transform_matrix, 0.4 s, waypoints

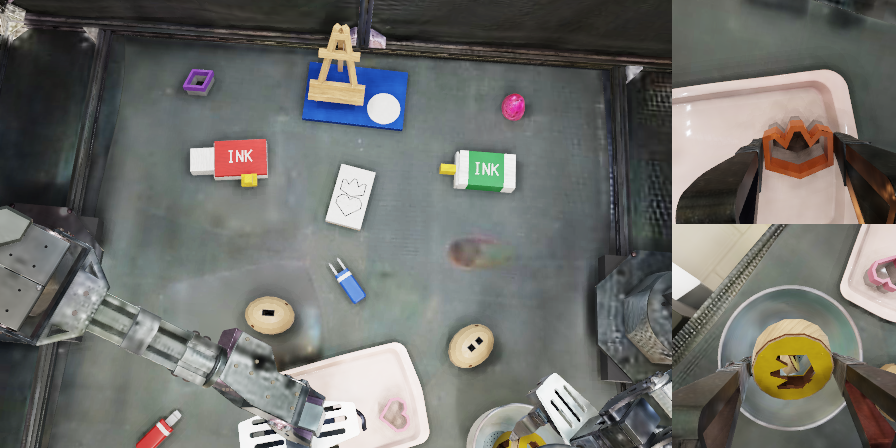R -195 -242 150, -33 38 -87, 75 66 0, 52. L -206 42 36, -25 -7 -97, -25 97 -1, 44. Camera -149 16 1015, 25 1 -97, 7 -100 1
right matrix: -0.572 0.752 -0.326 -0.195 0.650 0.659 0.379 -0.242 0.500 0.005 -0.866 0.150; gripper: 0.052
left matrix: -0.937 -0.248 -0.248 -0.206 -0.237 0.969 -0.072 0.042 0.258 -0.009 -0.966 0.036; gripper: 0.044

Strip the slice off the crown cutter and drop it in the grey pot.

right matrix: -0.572 0.752 -0.328 -0.195 0.651 0.659 0.377 -0.242 0.500 0.002 -0.866 0.150; gripper: 0.065
left matrix: -0.937 -0.246 -0.248 -0.206 -0.236 0.969 -0.069 0.043 0.257 -0.006 -0.966 0.035; gripper: 0.057
